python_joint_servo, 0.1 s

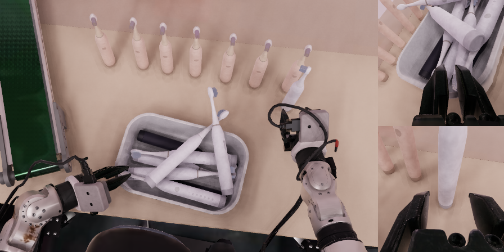R joints -30 -54 44 16 62 -2 -3, 390 -197 71, 88 24 -41, 26 -96 0, 41. L joints 17 37 1 -15 4 -20 -43, 213 108 78, 57 -73 -37, -79 -38 -48, 8. Camera 71 -41 972, 27 5 -96, 18 -98 0
right.servo_j([-0.519, -0.941, 0.775, 0.288, 1.077, -0.042, -0.045])
right.gripper.move(0.041)
left.servo_j([0.291, 0.647, 0.024, -0.262, 0.075, -0.346, -0.745])
left.gripper.move(0.008)

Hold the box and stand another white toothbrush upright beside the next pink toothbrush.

right.servo_j([-0.499, -1.169, 0.742, 0.083, 1.250, 0.155, 0.069])
right.gripper.move(0.042)
left.servo_j([0.295, 0.655, 0.018, -0.246, 0.082, -0.346, -0.755])
left.gripper.move(0.009)
